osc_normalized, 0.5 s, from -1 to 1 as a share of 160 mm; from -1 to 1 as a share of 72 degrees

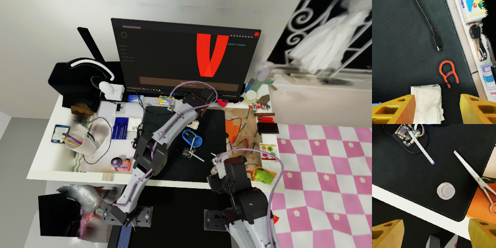R 169 -156 161, 43 20 -88, 42 -91 0, 57. L 462 -3 98, 37 29 -88, 90 -34 27, 39. Camera 46 -19 901, 41 1 -91, 5 -100 2

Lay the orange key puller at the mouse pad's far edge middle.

[0.000, 0.000, 0.000, 0.000, 0.000, 0.000, -0.21, 0.001, 0.001, 0.002, 0.000, 0.000, 0.000, 0.17]
